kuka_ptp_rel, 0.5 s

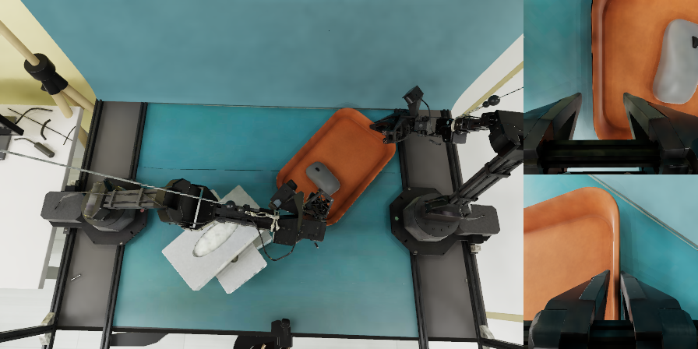R joints -95 11 54 -92 -51 59, 307 -334 36, 32 75 -58, 72 -59 -37, 8. L joints -7 54 -50 -155 -92 30, 11 -100 68, 43 4 -90, 72 -62 32, 40. Camera -214 18 1021, 33 1 -95, 3 -100 0

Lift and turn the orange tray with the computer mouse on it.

R: PTP_REL {A1 0.04, A2 0.10, A3 0.01, A4 0.16, A5 0.04, A6 -0.17}
R: GRIP(0.0)
L: PTP_REL {A1 0.50, A2 -0.78, A3 2.22, A4 0.08, A5 1.37, A6 -0.60}
L: GRIP(34.2)
